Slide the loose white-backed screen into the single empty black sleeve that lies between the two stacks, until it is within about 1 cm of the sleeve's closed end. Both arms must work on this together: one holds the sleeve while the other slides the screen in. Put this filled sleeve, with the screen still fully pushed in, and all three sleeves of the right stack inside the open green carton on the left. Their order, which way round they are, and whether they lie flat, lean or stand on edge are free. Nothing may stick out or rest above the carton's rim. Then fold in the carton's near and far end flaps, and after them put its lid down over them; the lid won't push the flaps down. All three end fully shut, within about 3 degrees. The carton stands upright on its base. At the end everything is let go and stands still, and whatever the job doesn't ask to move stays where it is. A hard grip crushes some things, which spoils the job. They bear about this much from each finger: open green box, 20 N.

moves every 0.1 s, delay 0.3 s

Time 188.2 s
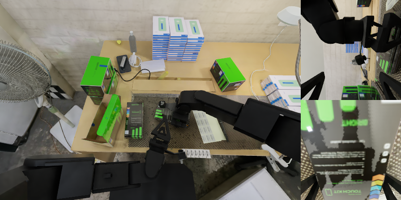C560 R537660318500600500527500596099e597578281 L515627299530500595500600500094e429598259

hold
hold
R501500501500500500460 L500499500500500500461
R501500501500500500460 L500499500500500500461
R501500502500500500464 L500499500500500500475
R501500502500500500472
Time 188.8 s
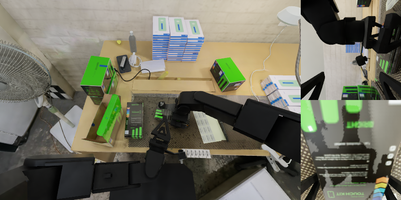C560 R536660317500600500526500597093e597578280 L515627299530500595500600500087e429598259

R501498502500500500472
R501497502500500500472
R501491502
R500486502
R497475503
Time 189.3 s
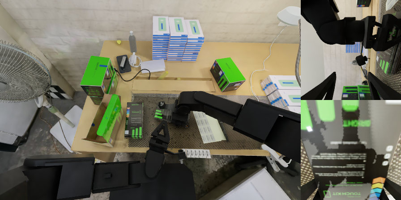C560 R536660317500600500526500596079e597578280 L515627299530500595500600500054e429598259

R497466505
R495455509503501503490 L500500501
R494447514503502503490
R493444517504501504490 L502500506
R494445520505501504490 L503500510
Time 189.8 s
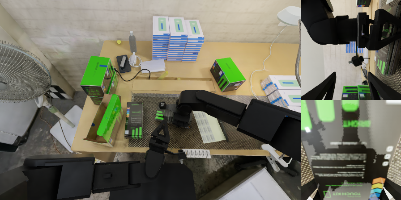C560 R538655314503600496526503597079e600577280 L515627299530500595500600500054e429598259

R495456516504501503490e511473516 L505499520
R496466513504500503490e509472518 L508499527
R499477510504498500490 L511495536
R498486505 L511495540
R496490504e502485511 L511496540
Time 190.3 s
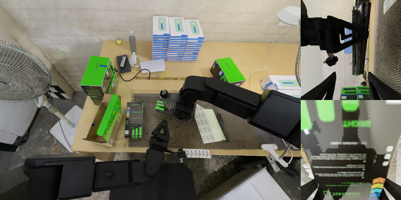C560 R537637317501600497530503595079e604571282 L516629301531502595500600498054e430598260

R496490504e502481513 L510496540
R500488507502498500490 L506496527
R499488507 L502496515
R498492505 L501498505
R498494504 L501498504
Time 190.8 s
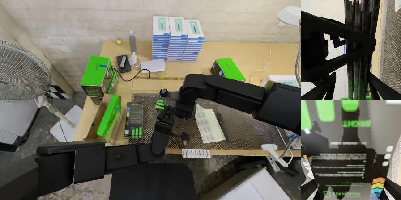C560 R537635317502600498529501596079e605565287 L521628316531501595500600499054e435596267

R500496503 L502498504
L502498504
L502498504
L501497503
L501498502
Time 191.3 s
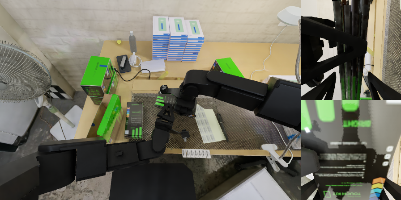C560 R536632319500600500529500596079e606563288 L521628318530500595500600500054e436596268

hold
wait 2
L500499500500500500494
L500499500500500500494
L500500500500500499488
L500500500500500500488
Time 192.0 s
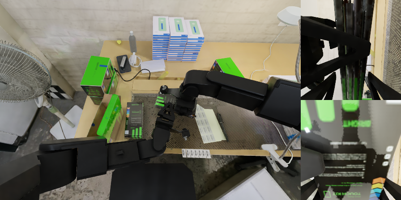C560 R536632319500600499529501596079e606563288 L522627319530500595500600500053e437595269

L500501500500500500488
L500499500500500500488
L500499500500500500488
L500499499500500500488
L500499500500500500494
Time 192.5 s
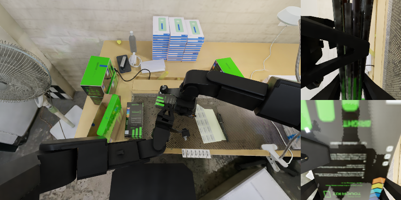C560 R536632319500600499529500596079e606563288 L522628319530500595500600500034e437595269

L500499500500500500494
L500499500500500500494
L500499500500500500504
hold
hold
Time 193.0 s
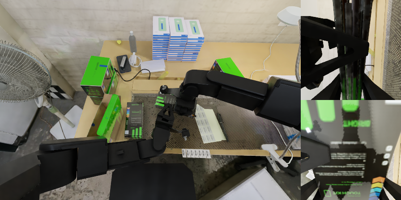C560 R536632319500600499529500596079e606563288 L522628319530500595500600500032e437595269

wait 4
R500499500500500500522
R500497500500500500522
R500484500500500500520
R499471500e507476510
R500456502e511465513
R504449503503497500500
R516462490 L500500499499500498500
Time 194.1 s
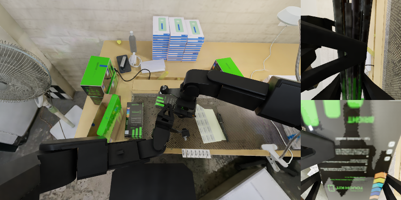C560 R536629318501600497530502595099e607561288 L522628319530500595499600500032e437595269

R527474483 L500500498499501496500
R542485478501501502500e540467476 L501503494495501489500
R547492477502502504500e543464469 L501508490491501483500
R548500476505505508500 L501512486489501480500
R541508477507509516500 L503514483488502478500
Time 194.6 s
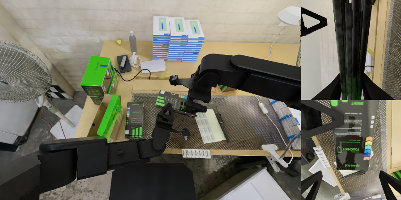C560 R544612315498600500529501596099e617548286 L522627319531499595506600499032e437596268

R538516472507511519500 L504511484488502477500
R538518474508512521500 L504510485488502477500
R533515478507511518500 L504509485488502476500
R531514482504510513500 L505509483488502477500
R518510490502506507500 L505508483489502477500
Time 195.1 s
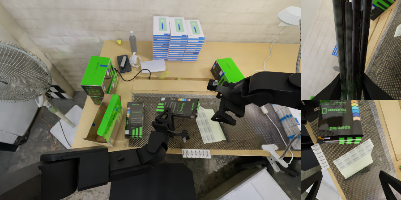C560 R564613307471594516542497591099e637535264 L523630314537504593544587479032e438599262

R513509495500503501500 L506507483489502475500
R505505498 L507508484489501475500
R504505498 L506511485488501475500
R503505498 L506512486488502475500
R503505499 L503512487489501476500
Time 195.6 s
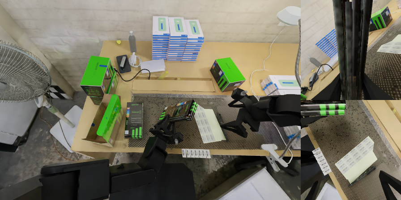C560 R572618298456586527552500585099e643531247 L524637305544506590574555460032e438604250

R502503499 L501513489490500478500
R501502500 L502515490490500481500
L501518493493500489500
L499518495497499495500
L499514496
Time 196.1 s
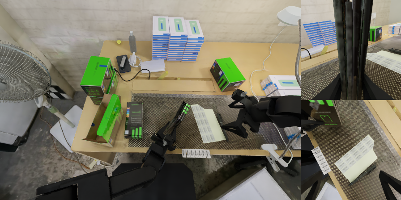C560 R573619298457586526553500585099e643531247 L526643299551503586586510449032e438607240

L500509495
L501506495
L501505495
L500505495
L500505495
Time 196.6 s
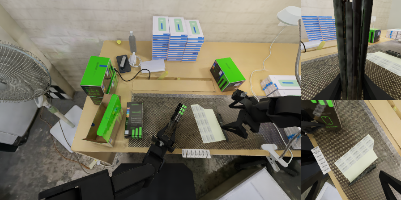C560 R573619298457587526553500585099e643531247 L526646299551501586586501449032e440607238

L500505495
L500505495
L500504496
L500504496
L500504497
L499503498
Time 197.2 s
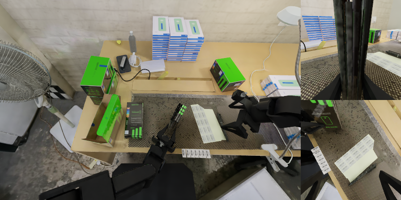C560 R573619298457587526553500585099e643531247 L526646299550501587587500450032e440607238

L499503498
L498503498
L498503499
L498503499
L498502499
L499502499
L499501500499501501514
L499501500499501501507
L499496501
L500493504
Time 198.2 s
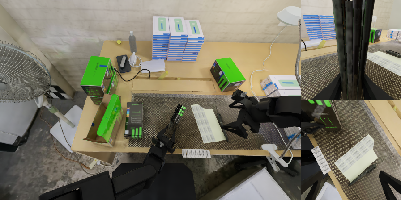C560 R573618302457587526553500585099e643530250 L526646301550503587587500450034e441606240

L500494504
L500495504
L500496503
L500495503
L501496503
L500497503
L500498503
